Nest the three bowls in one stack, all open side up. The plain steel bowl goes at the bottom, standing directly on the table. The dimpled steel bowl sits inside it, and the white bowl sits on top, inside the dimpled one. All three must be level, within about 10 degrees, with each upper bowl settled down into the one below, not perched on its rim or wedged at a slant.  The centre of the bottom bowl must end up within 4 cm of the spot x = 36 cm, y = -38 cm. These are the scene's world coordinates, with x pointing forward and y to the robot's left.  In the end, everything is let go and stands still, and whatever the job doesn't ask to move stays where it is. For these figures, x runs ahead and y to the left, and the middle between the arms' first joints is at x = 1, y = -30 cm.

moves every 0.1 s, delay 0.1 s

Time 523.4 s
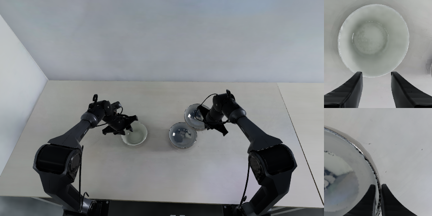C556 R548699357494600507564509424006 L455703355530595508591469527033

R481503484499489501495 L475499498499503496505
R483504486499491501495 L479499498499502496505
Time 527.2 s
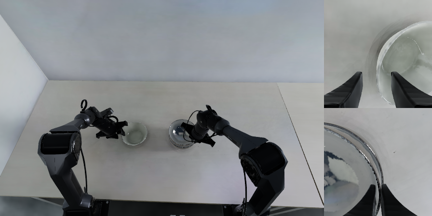C556 R534714348492600504582509444006 L445721358537593506590462522033

L501504499
L501503499
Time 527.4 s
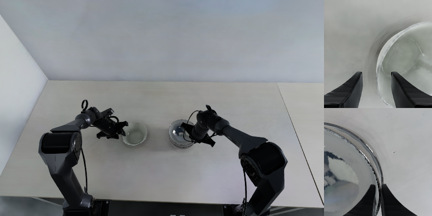C556 R534714348492600504582509444006 L446721359538592506590462522033

L501503498
L501503498
L500503499
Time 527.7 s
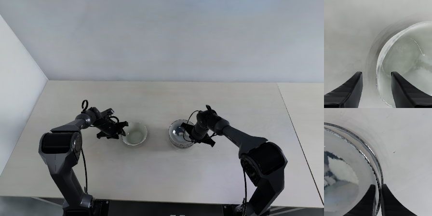C556 R534714348492600504582509444006 L446721358537593506590462522033

hold
hold
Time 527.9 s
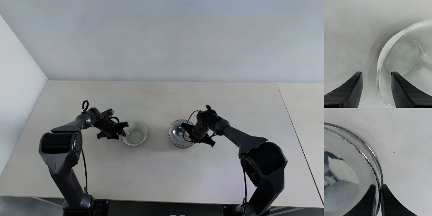C556 R534714348492600504582509444006 L446722358537593506590463522033

hold
hold
